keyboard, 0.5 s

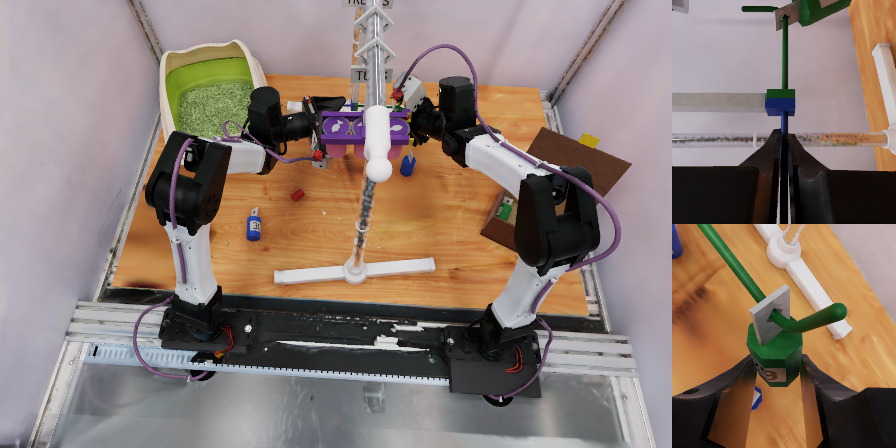R 172 756 661, -53 47 70, 62 -35 70, 32. L 18 706 668, 95 3 30, -4 100 0, 5. Camera 921, 1 89 46, 100 -1 0

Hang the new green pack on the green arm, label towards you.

R> d1 f6 s2 k1 e1 j1 x15 L> x5
